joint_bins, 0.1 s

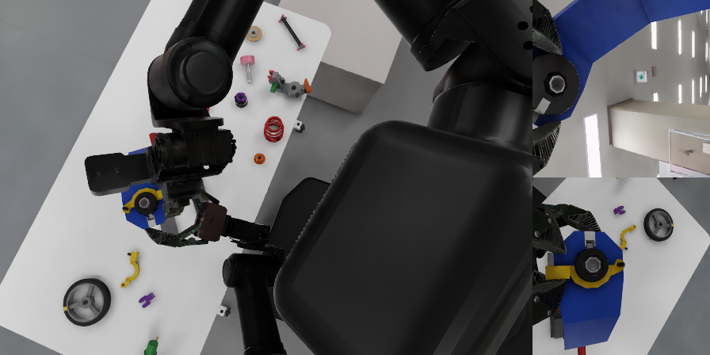R joints -90 -38 95 -123 -137 33 -63, 370 18 326, 34 28 -90, 60 -80 -2, 32. L joints -10 12 -60 -65 158 43 -83, 409 50 300, 86 13 49, -14 99 -1, 78. Camera 161 16 958, 7 -16 -98, -93 -38 0

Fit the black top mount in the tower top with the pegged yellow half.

128 128 128 128 128 128 128 88 128 128 128 128 128 128 128 205
